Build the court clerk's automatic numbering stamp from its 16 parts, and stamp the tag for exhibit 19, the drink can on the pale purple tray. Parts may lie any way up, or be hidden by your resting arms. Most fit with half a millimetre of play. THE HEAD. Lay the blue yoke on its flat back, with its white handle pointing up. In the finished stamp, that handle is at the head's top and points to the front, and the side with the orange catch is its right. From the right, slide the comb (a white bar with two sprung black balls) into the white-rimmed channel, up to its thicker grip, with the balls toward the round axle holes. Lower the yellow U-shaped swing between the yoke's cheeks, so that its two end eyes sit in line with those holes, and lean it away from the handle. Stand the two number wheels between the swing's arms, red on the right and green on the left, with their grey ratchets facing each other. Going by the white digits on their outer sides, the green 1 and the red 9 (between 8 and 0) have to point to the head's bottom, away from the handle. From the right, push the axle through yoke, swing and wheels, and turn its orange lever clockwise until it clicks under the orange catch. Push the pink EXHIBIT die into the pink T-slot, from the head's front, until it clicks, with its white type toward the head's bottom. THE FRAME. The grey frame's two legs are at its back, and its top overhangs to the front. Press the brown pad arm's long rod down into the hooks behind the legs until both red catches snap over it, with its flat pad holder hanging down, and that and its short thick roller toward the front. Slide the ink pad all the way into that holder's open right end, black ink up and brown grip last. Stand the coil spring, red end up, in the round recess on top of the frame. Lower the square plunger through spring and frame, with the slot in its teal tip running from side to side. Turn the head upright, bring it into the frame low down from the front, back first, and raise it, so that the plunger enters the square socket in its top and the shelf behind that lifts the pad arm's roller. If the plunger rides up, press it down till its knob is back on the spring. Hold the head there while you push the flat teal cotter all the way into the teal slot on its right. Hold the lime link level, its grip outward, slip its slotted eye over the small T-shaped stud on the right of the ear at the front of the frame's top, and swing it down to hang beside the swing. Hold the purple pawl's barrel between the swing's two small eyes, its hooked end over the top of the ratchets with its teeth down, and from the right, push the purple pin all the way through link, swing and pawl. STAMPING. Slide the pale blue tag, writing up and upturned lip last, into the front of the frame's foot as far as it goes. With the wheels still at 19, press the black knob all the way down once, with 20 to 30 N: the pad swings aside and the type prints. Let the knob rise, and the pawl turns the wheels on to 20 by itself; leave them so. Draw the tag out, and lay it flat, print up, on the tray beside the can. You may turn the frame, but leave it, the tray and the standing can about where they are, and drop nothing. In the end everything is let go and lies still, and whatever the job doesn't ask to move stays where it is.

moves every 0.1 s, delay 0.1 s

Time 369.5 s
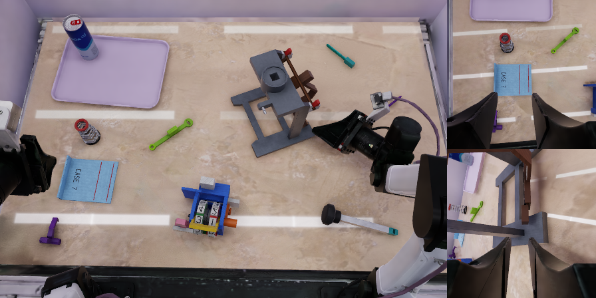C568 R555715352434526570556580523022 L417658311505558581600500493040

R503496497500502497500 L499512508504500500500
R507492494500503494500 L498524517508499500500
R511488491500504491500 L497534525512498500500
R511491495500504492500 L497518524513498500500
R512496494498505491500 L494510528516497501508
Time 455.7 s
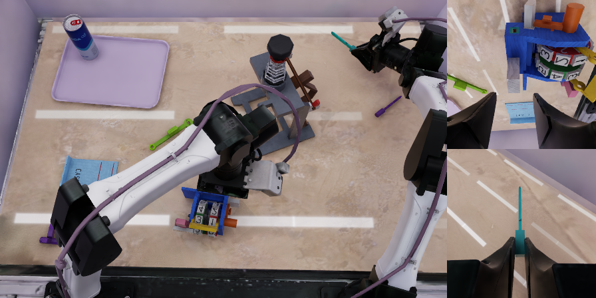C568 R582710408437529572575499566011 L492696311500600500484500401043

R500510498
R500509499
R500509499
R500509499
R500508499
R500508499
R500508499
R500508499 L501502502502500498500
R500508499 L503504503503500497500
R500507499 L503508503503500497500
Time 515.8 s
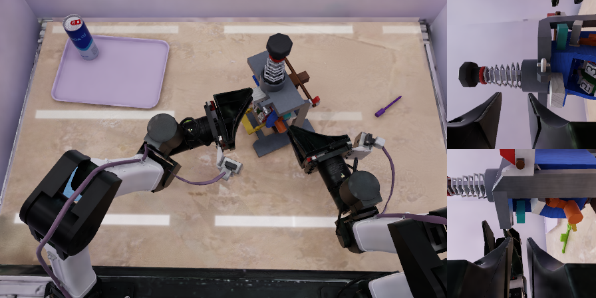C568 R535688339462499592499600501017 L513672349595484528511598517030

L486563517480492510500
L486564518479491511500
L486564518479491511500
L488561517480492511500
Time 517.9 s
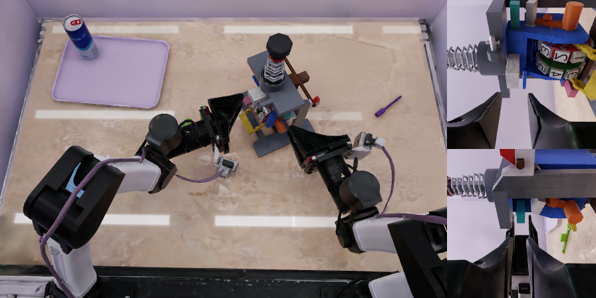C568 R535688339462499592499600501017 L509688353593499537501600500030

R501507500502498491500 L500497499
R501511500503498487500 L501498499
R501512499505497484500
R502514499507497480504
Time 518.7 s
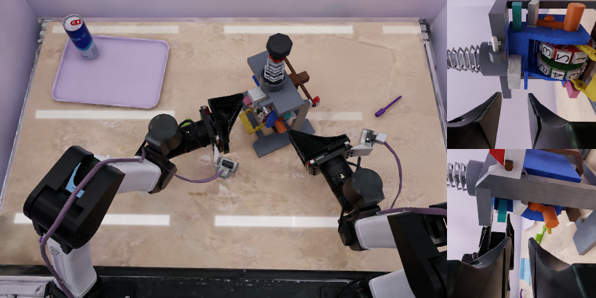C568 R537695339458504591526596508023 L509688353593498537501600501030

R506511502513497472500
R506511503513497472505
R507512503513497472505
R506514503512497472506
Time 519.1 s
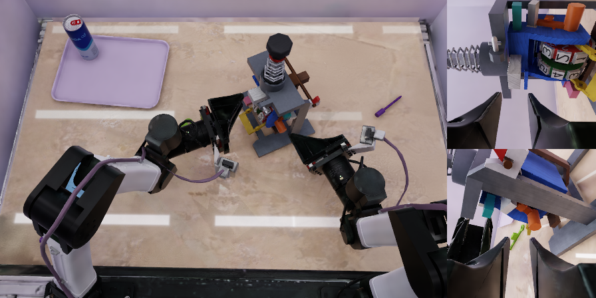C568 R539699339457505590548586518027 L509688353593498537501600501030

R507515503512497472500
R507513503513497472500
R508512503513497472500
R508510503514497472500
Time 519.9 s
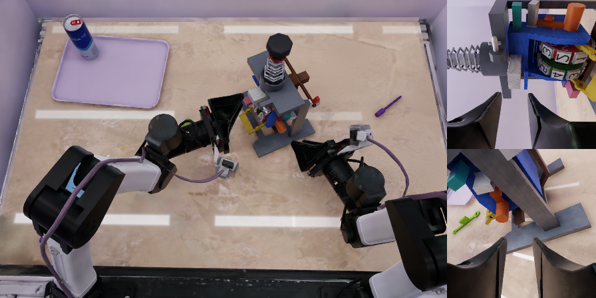C568 R542708340456511589580549534036 L509688353593498537502600501030

R507509504514499471500
R508509504514499472500
R507507504515499472500
R508506504514498473505
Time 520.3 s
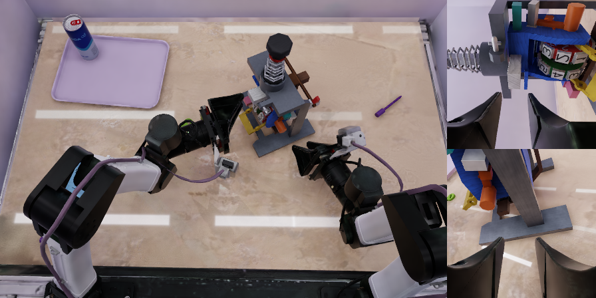C568 R545713340456515589589525539038 L509688353593498537502600501030

R508505505514498474505
R504501508511499481500
R500499510508499488500
R497495512506500493500
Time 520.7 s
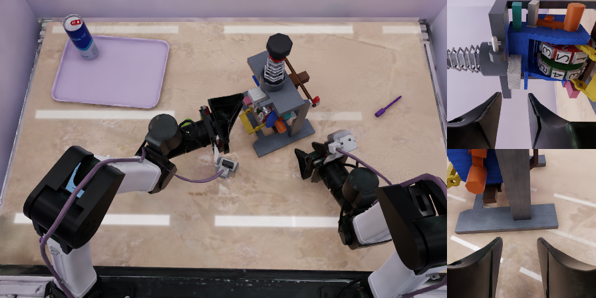C568 R547716340458519589591505542042 L509688353593498537502600501030

R495492515506500496500
R493491517506500498500
R493493516504500498500
R494493513504500499500
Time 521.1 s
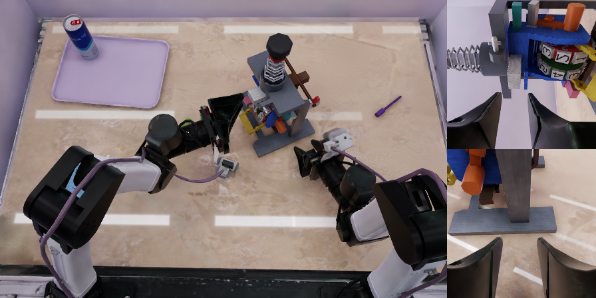C568 R546717342458518589591502542042 L509688353593498537502600501030

R495491511504500499500
R497493509503500499500
R497494508503500499500
R497494507503500499500
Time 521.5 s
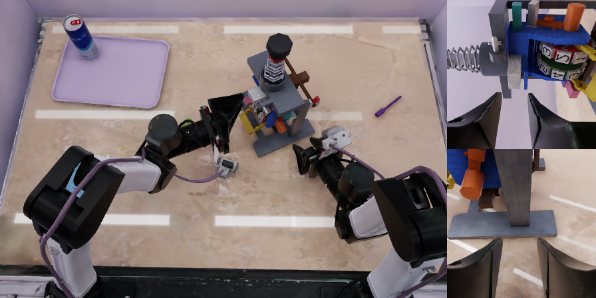C568 R545716344458517589590502543042 L509688353593498537502600501030

R497494507503500499500
R497494506503500499500
R498497504
R500499502
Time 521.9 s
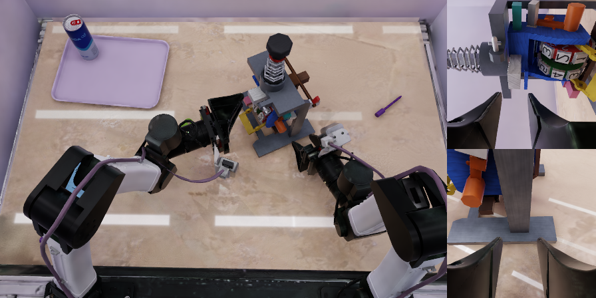C568 R544715345458515589590501543042 L509688353593498537502600501030

hold
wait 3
R498500504
R496502508499501500500
R495502512
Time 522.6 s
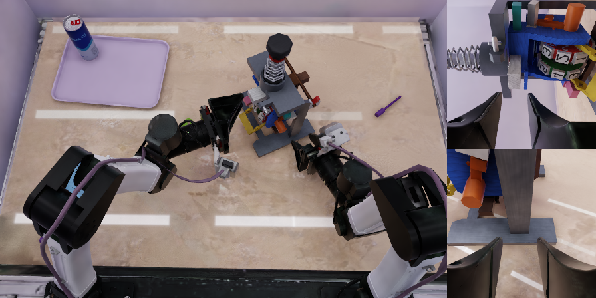C568 R544715346458515589590500543042 L509688353593498537502600501030

R494503512
R496504507
R496506505
R496506504
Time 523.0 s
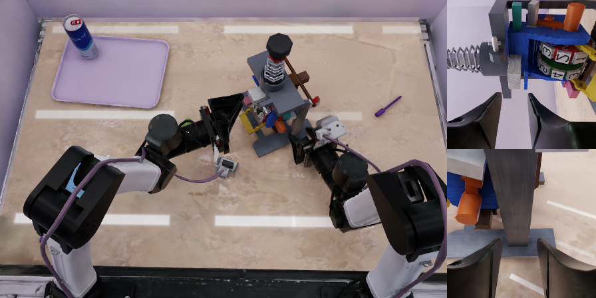C568 R543715350458515590591500542042 L509688353593498537502600501030

R496505506
R496504506499499501500
R496503506
R495502506500499500500
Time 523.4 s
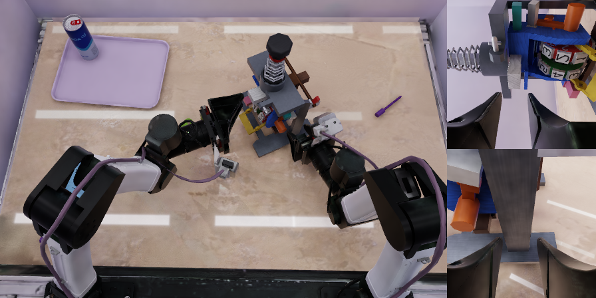C568 R542716352458515589591500542042 L509688353593498537502600501030

R496501504
R497501501
R499502499
hold
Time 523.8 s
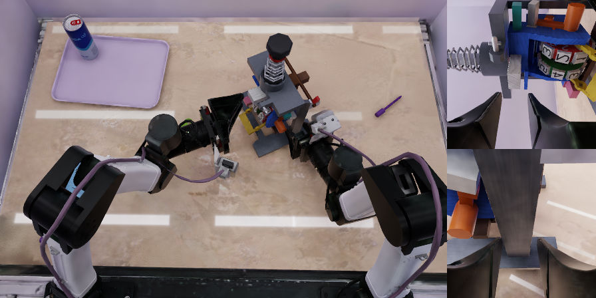C568 R541715353458515589590499543042 L509688353593498537502600501030

R500501499499500500460
R500501499499500500460
R500501500499500500471
R501501500499501500473
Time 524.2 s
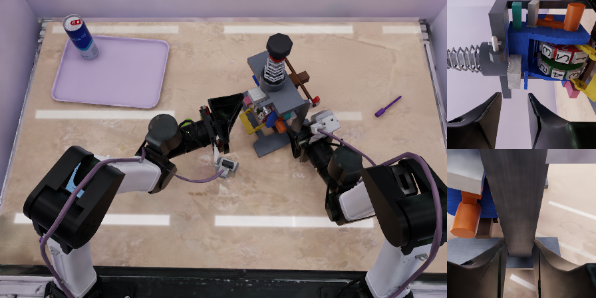C568 R540715353457515589590500544028 L509688353593498537502600501030

R501501500499501500473
R501501500499501500473
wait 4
R501499497500501500490
R502497495501501501490
R505496494501503501490
R508496494501506501490
R509496493501507501490
R510496492501508501490
R512496492501509501490
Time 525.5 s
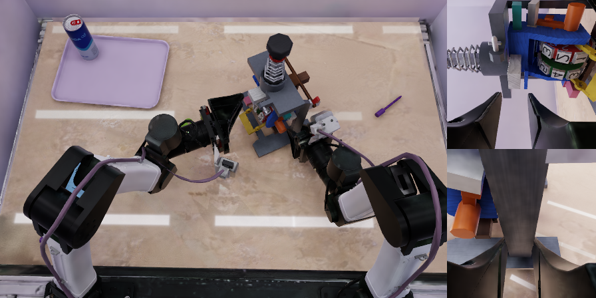C568 R540715353459515590591500542028 L509688353593498537502600501030

R513496492501510501490
R513496492501510501490
R513496492501511501490
R513496492501511501490
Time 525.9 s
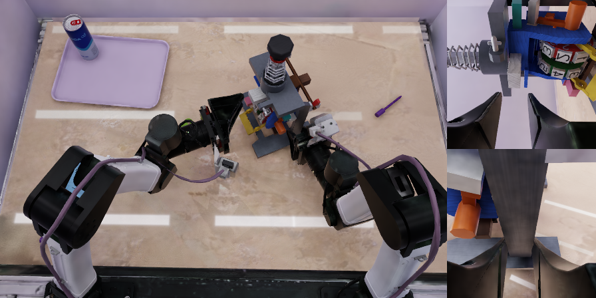C568 R540716352462515592592500538028 L509688353593498537502600501030

R513496491501512501490
R512496491501512501490
R512496490501512501490
R512497490501512501490
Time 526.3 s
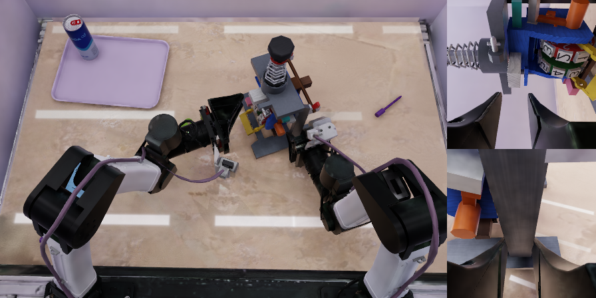C568 R540716350468515594595500533028 L509688353593498537501600500030

R512497490501512501490
R510497490501510501490
R508497489501509501490
R509497491500508501490
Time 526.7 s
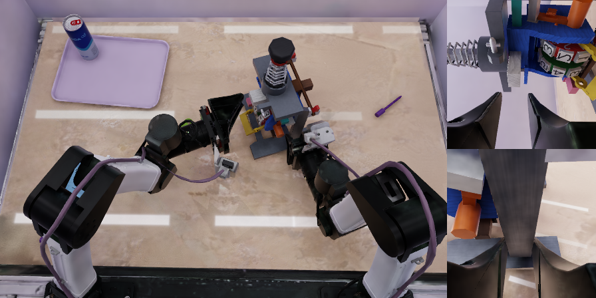C568 R540716348473514595596500527028 L509688353593498537501600500030

R508499495500506500490
R508501498499505500490
R507502500499504499490
R507502500499504499490
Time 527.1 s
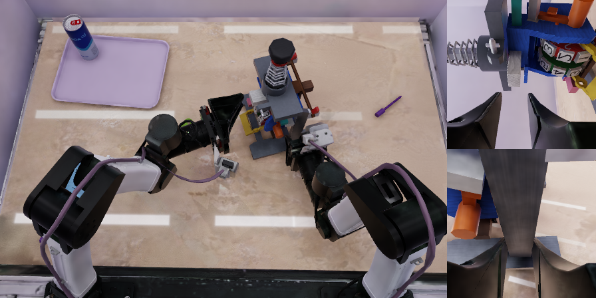C568 R540716348475514596597500526028 L509688353593498537501600500030

R507501500499504499490
R507502500499504499490
R507502500499504499490
R507502500499504499490
R507501500499504499490
R507501500499504499490
R506502500499504499490
R506501500499504499490
R506501500499503500490
R506501500499503500490
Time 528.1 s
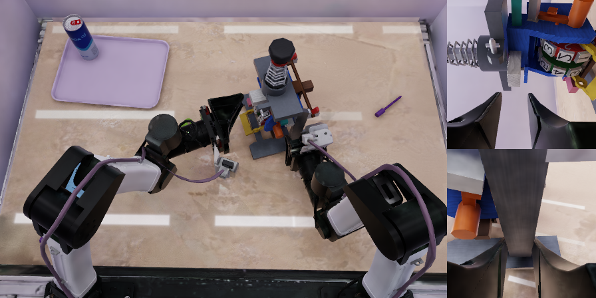C568 R540716348476515596597500524028 L509688353593498537501600500030

R506502500
R504501500
R504501500
R504501500
R504501500
R504501500
R504501500
R504501500
R504501500
R504501500
R504501500
R504499499500504500490
R504496498501506501490
R503495498501508501490
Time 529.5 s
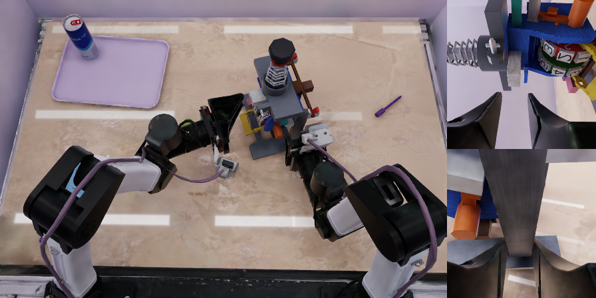C568 R540716348477515596597500523028 L509688353593498537501600500030

R503494498501508502490
R502494498502508502490
R501494497502508502490
R500494497502508502490
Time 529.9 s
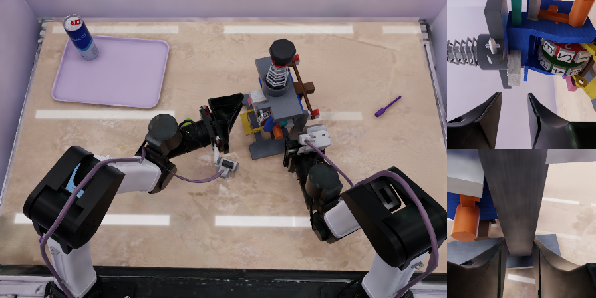C568 R540716347484516597599500517029 L509688353593498537501600500030

R500494497502507502490
R499495497502507502490
R498495497502506502490
R496494497502505501490
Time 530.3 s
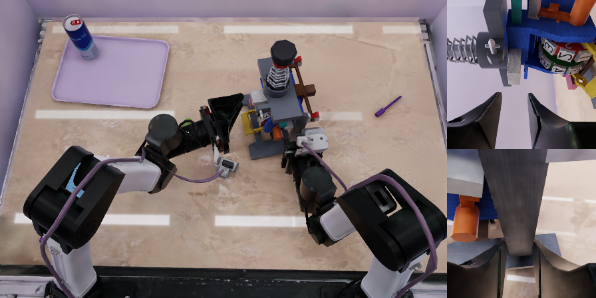C568 R540716345490516598599500510029 L509688353593498537501600500030

R495493498503505501490
R495496499502503501490
R496499500501501500490
R496500501
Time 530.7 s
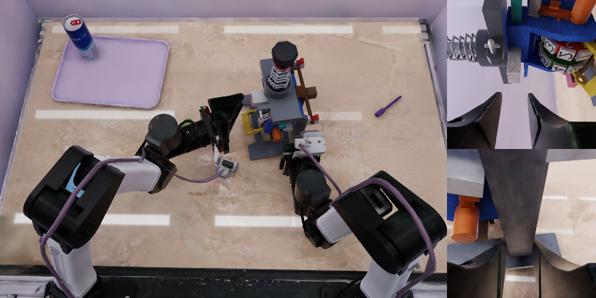C568 R540716344494516599600500506029 L509688353593498537501600500030

R496500501
R496500501
R496500501
R496500501
R495500501
R495500500
R496500501
R497500501
R496500501
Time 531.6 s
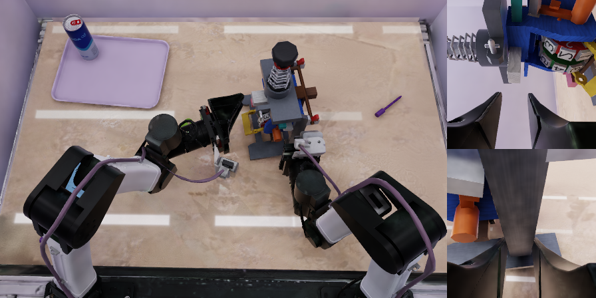C568 R540716344495516599600500505029 L509688353593498537501600501030

R496500501
R497500501
R497500501
R496500501
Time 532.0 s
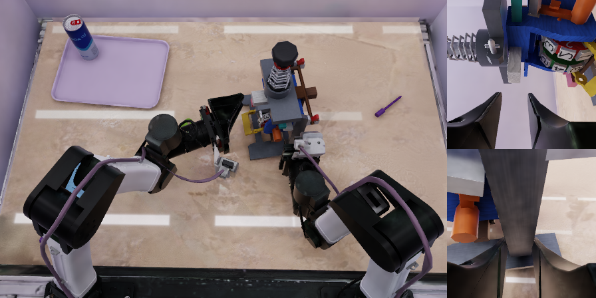C568 R540716344495515599600500505029 L509688353593498537501600501030

R496500501
R498500500500499500490
R500500500
R499500500500500500514
R500500500500500500514
R499500500500500500513
R496498500
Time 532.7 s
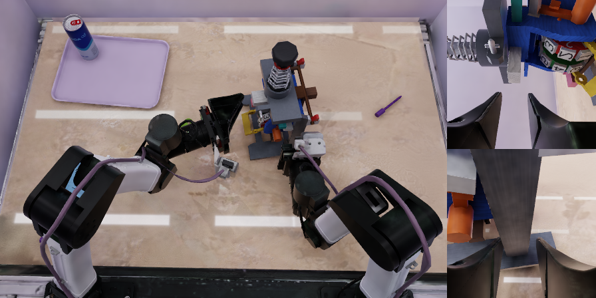C568 R541716344499515599600498501042 L509688353593498537501600501030

R494497500500497502500
R495497500500497502500
R495498500500497502500
R496496498501497502500
R497495496501497503500
R498493492502498503500
R501492488502500503500
R501492483502500503500
R501491481502500504500
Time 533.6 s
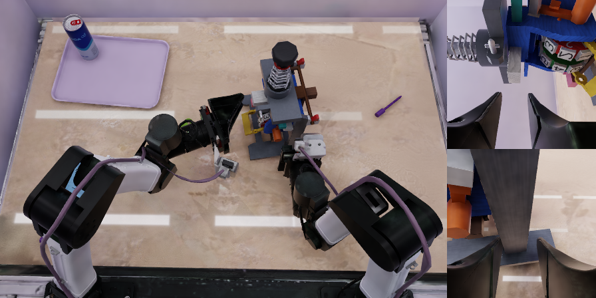C568 R541717342498516599600498502042 L509688353593498537501600501030

R500490483502500504500
R499490486502499504500
R497491488502498504500
R496494487501498503500
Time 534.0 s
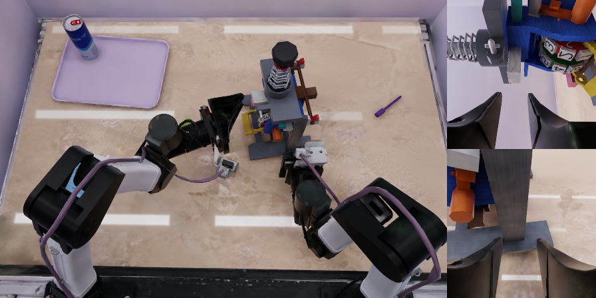C568 R542715339499516599600498502042 L509688353593498537501600501030

R495497486501497503500
R495496486501497502500
R496496488501498503500
R497494492501499503500
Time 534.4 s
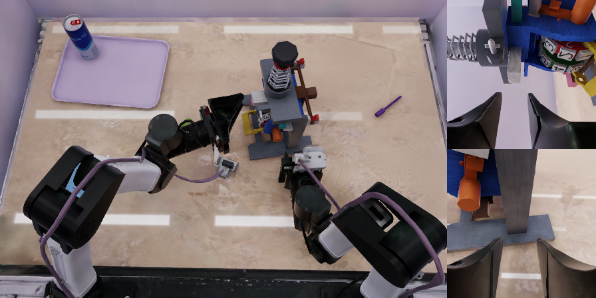C568 R541716335497517599600496504042 L509688353593498537501600501030

R498493495502499504500
R499495496501499504500
R499497495501499503500
R499497495501499503500
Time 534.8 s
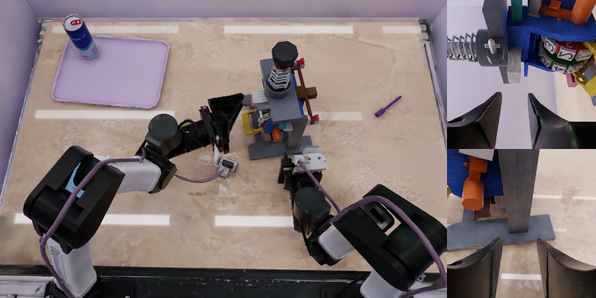C568 R541715335497516599600497503042 L509688353593498537501600501030

R498496496501499503500
R497495498501499503500
R497495500501499503500
R499498500
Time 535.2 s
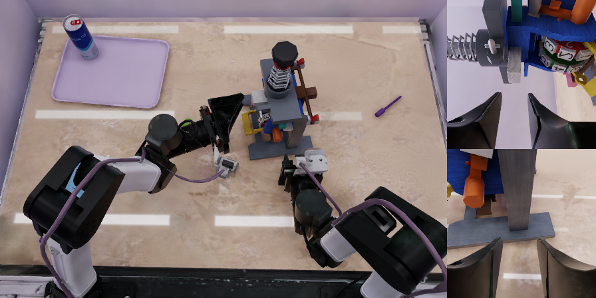C568 R540714334496515599600499504042 L509688353593498537501600501030

hold
hold
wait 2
R512498499499505499500 L497504500494497502500
R524495498498510498500 L495507500489495503500
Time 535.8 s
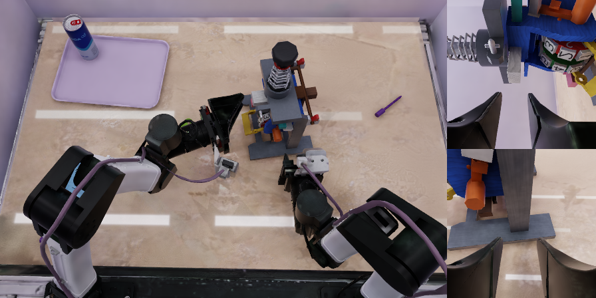C568 R540714334496515599600500504042 L509688353593499537501600500030

R535493497497514498500 L493510501484492504500
R542494497496518497500 L491514500481491504500
R547493500494520497500 L491513500479490503500
R547491502493521496500 L491510501478490503500
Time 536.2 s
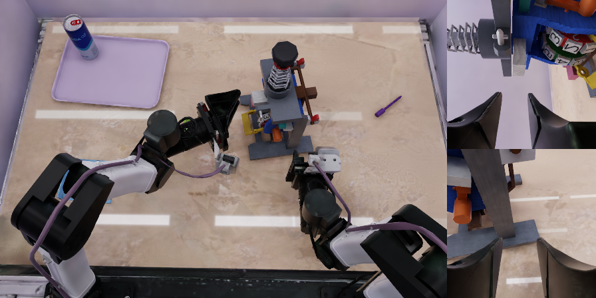C568 R548707334508514599600502492042 L506686354590505544499600491030

R542490503494519497500 L492506501479491502500
R543493508493517498500 L491506501479490502500
R544499512491516500500 L490507500478490502500
R543503513491514500500 L490511498478491503500
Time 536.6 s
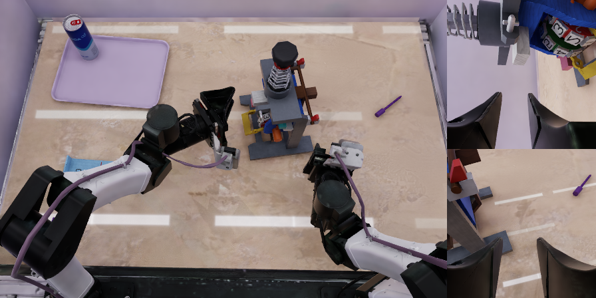C568 R562702335525516595596503474042 L503685355585514551498597475030

R540505515491512502500 L491513498481492502500
R537509517491511503500 L491512498484493502500
R539510520492512504500 L492513499485494501500
R529509517493509503500 L494510499488495501500
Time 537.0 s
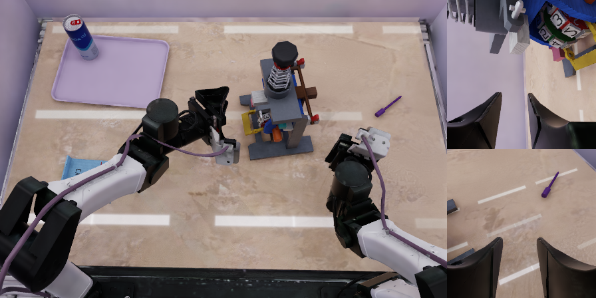C568 R576702340539521590591505459042 L500687355581524554498593462030

R529510516493509504500 L494505500490495500500
R532507516494510504500 L492503501490495500500
R540504520495514505500 L491502501490495500500
R534504517495512504500 L492501501491495500500
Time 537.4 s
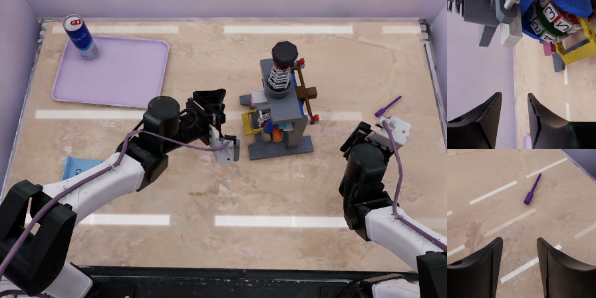C568 R586703344548526584586507449042 L499687355578529555498589455030

R529507517495511503500 L489502500486493500500
R527510516494512502500 L485504499481490501500
R530511519494514501500 L481505499477487502500
R533510520495517501500 L478507497474485503500
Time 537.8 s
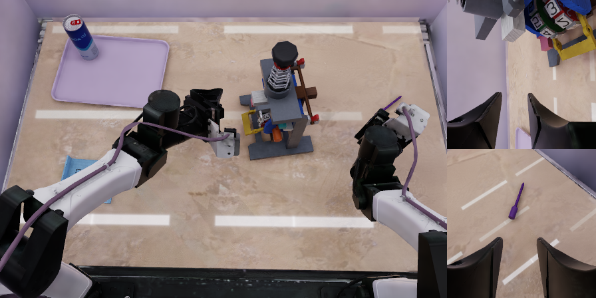C568 R594704349555530578580509440042 L497686356574537556500584446030

R520516523494515498494 L481513496476487503500
R505522527493513495494 L483519495479489504500
R493528530491510493500 L486523495482491504500
R490525523492508493500 L489520495486493503500
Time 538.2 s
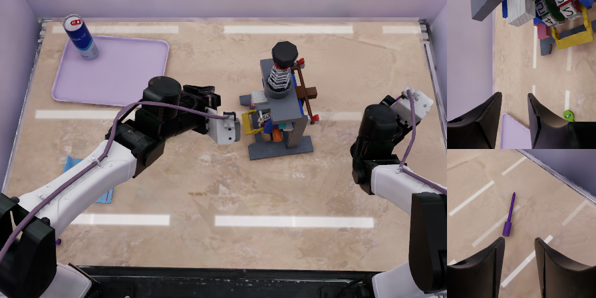C568 R598708357563532570573506432036 L493686356568547556503575434030

R498518520497506496500 L490518497486493502500
R508512518500505498500 L490518499485492502500
R511507514502504499500 L486519499481488504500
R509503511502504499500 L482521499477485505500
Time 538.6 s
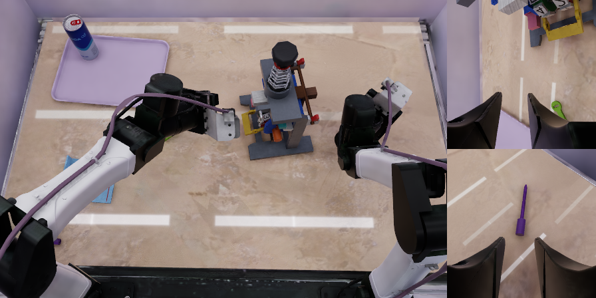C568 R595715363566533568572500430036 L490686355563554555506568427030

R508499506502503499500 L479528497474483507500
R507498505501503499500 L476535494471482508500
R507499505501503499500 L474539492470481510504
R507500504500503499500 L473539490470480510500
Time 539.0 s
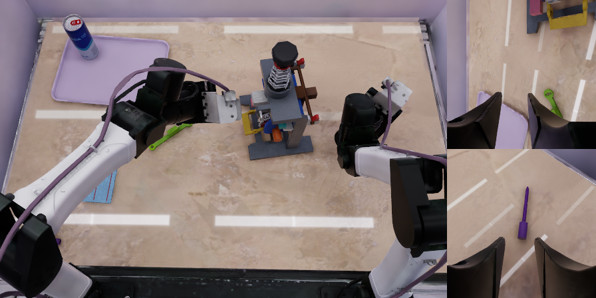C568 R595715364566532568571502430036 L486687356552567553514554417030

R506501503500503499500 L473538490470479511500
R505502501 L472538488471479511500
R503502499 L472538488472479512500
L471539487472479512500
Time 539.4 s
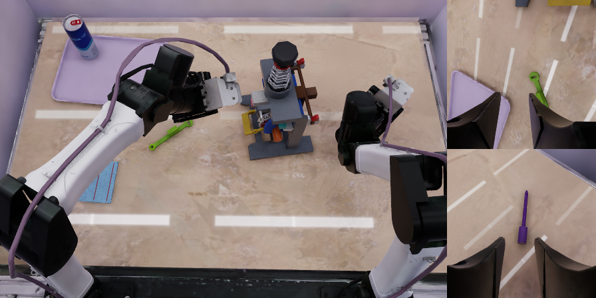C568 R597715365567532567570501429036 L481692356537581545525538411033

L471539486472478513500
L472538486473478513500
L472537485473478514500
L472536483473478514500
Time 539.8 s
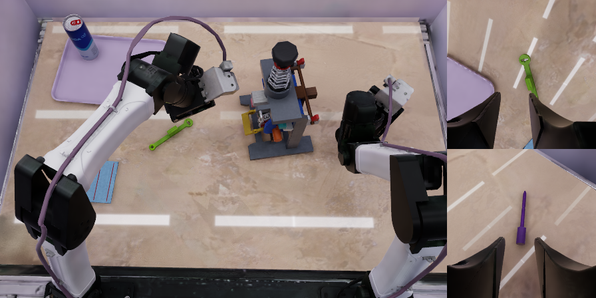C568 R597715365568531566569501428036 L475698357522592534538524411033

L472535483473478514500
L471535481473478514500
L472534482474479514500
L474534483474481513500
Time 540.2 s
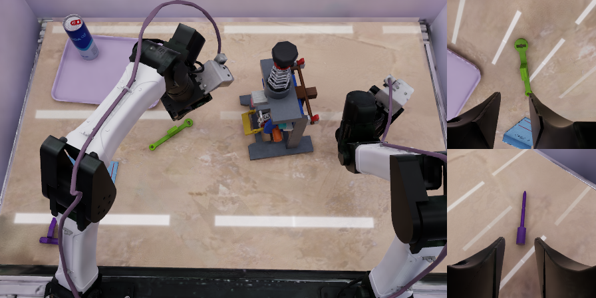C568 R597715365568531566569501428036 L469704357507598520552513416033

L481533484479486510500
L487532484484491507500
L491528483488494505500
L495524486491496503500
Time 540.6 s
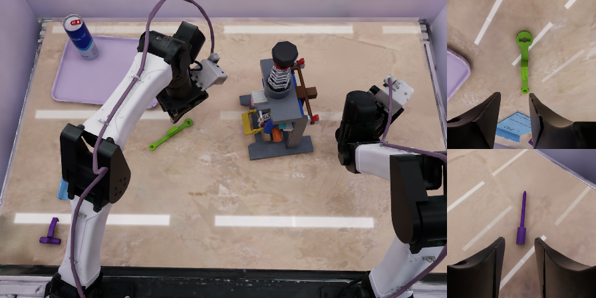C568 R597715365568531566569501428036 L467709357501600510559507420033

L496526488492497503500
L496528487491498502500
L496529486491498502500
L496529485490498502500
